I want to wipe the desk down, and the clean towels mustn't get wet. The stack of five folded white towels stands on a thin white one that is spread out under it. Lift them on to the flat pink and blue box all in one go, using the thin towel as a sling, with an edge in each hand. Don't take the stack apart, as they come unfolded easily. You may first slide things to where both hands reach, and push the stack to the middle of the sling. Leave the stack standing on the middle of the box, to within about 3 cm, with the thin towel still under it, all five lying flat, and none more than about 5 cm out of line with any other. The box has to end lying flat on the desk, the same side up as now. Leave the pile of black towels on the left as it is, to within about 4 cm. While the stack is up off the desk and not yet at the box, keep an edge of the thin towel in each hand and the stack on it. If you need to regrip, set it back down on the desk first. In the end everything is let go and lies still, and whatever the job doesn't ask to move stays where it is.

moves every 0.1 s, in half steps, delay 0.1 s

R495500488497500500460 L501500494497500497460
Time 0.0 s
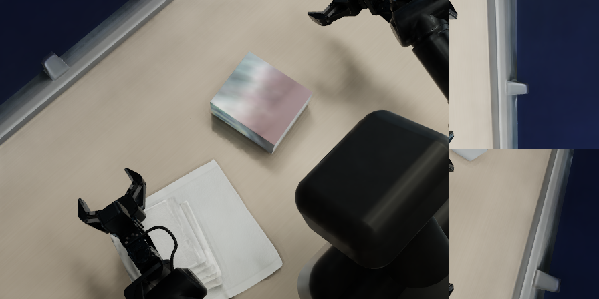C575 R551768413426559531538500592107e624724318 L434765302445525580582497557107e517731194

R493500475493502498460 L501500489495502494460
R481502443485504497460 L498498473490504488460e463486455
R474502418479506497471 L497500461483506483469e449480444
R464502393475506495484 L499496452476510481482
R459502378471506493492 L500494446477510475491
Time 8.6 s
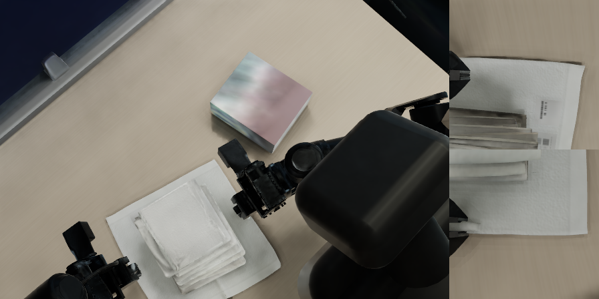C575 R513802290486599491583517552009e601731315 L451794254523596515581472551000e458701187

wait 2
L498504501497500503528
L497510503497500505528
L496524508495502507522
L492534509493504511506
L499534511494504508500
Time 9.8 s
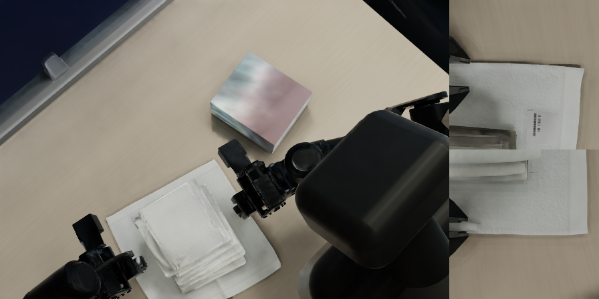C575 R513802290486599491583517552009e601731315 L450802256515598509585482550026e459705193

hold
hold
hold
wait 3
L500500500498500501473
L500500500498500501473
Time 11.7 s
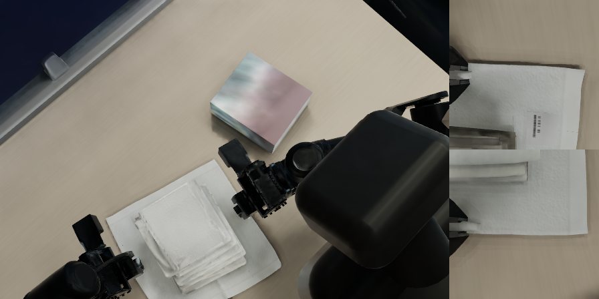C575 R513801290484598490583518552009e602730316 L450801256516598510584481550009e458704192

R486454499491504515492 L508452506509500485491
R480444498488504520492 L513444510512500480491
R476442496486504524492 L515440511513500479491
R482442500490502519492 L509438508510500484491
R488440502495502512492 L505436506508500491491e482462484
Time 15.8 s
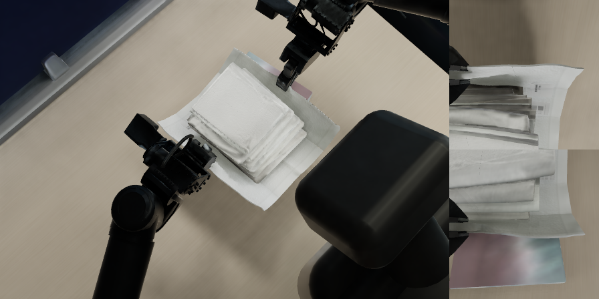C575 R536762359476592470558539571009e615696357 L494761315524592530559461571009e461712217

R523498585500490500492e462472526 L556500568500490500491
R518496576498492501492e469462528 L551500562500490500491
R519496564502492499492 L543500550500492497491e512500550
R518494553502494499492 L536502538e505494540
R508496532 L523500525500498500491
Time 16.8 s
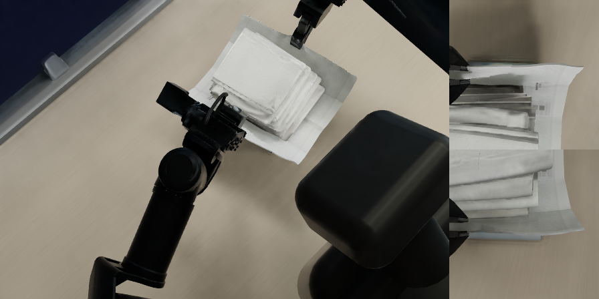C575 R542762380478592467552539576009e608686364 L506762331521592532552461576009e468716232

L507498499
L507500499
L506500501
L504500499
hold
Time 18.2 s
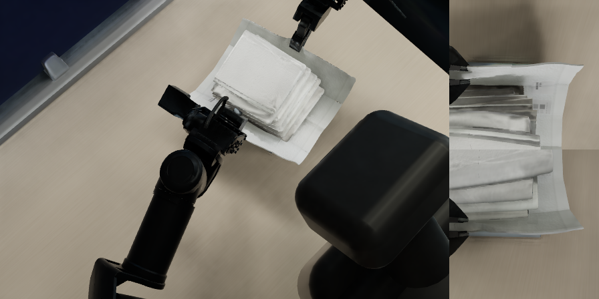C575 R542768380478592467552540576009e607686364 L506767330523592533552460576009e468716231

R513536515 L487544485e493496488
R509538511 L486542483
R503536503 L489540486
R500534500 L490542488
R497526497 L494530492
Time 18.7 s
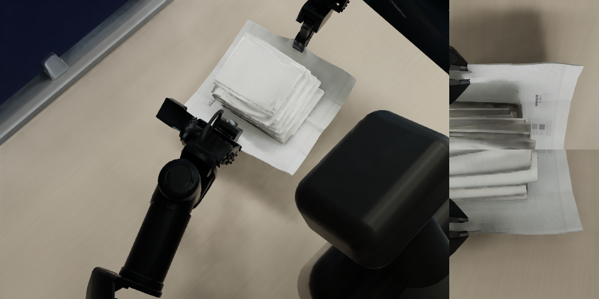C575 R545777384478592468553538576009e606686364 L504776328522592533552460576009e467716229

R498518494e493496504 L496522493
R498510494e495492504 L497510497
L497506497
hold
hold
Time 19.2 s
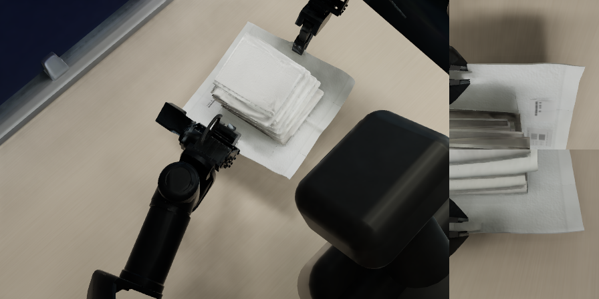C575 R545779384479592468552539576009e605686365 L504779327522592533551461576009e467717229

hold
hold
hold
hold
R499500498500498500527 L500500500500500500526
R499500498500498500527 L500500500500500500526
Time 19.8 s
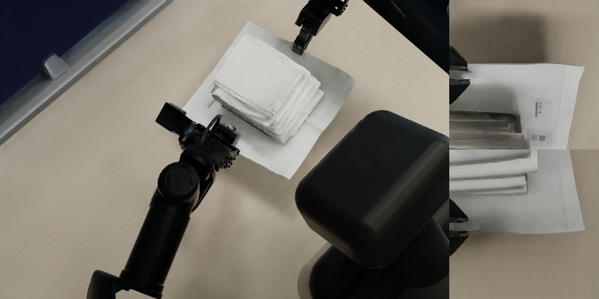C575 R545779384478592467552539576013e605686365 L504779327522592532552461576012e467717229

R500500500500498500522 L500500500500500500522
R499502498500500500506 L498500501500498500506
hold
hold
hold
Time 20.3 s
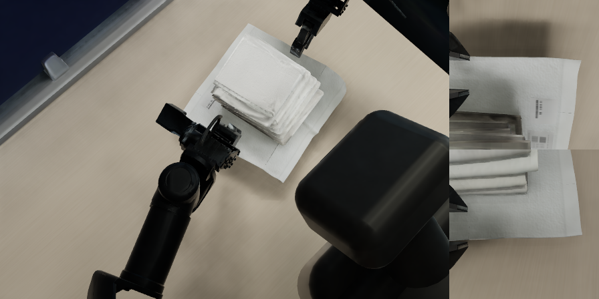C575 R545779384479592468552539576034e605685365 L504779326522592532552461576033e467717228

R500490503 L497490500
R504482505 L496482495
R512462518 L489464483
R524448532 L480450472
R533442550 L468444461
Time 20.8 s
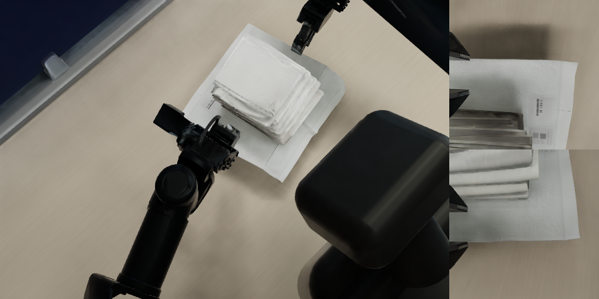C575 R547773386478592467552540576034e606683365 L502773323522592532551461576033e465715225

R538444556 L463444452
R532458546 L468460461
R524470532 L480474475
R516488516 L493488488
R512496508e503486503 L499494496
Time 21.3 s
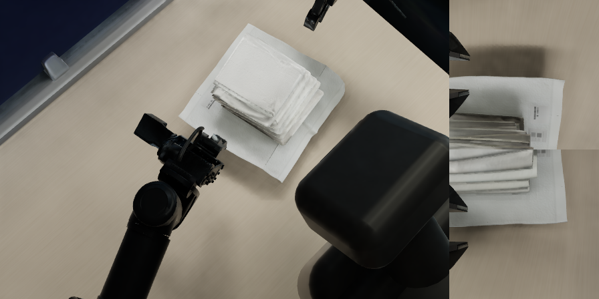C575 R552764394478592467551540576034e608677367 L495764316522592533551461576033e460712217

R508500504e503488503
R509498508
R507498505
R507500502
R504500502
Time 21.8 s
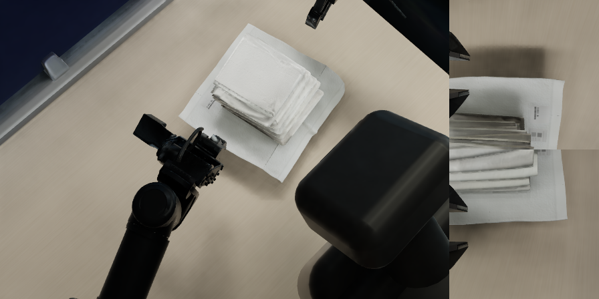C575 R553764395478592468552539576034e608676367 L496764316522592532551461576033e460711216

hold
hold
hold
hold
hold
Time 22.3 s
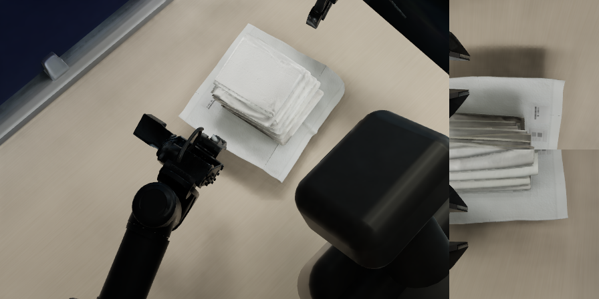C575 R553764395478592467552539576034e608676367 L496764316522592532551461576033e460711216

hold
hold
hold
hold
hold
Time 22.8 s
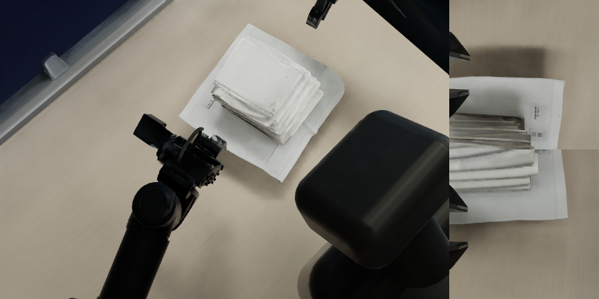C575 R553764395478592467552539576034e608676367 L496764316522592532551461576033e460711216

hold
hold
hold
hold
hold
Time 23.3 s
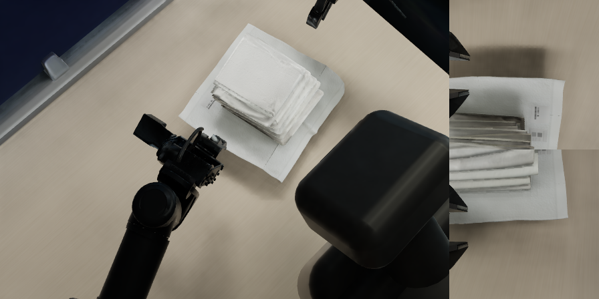C575 R553764395478592467552539576034e608676367 L496764316522592532551461576033e460711216

done
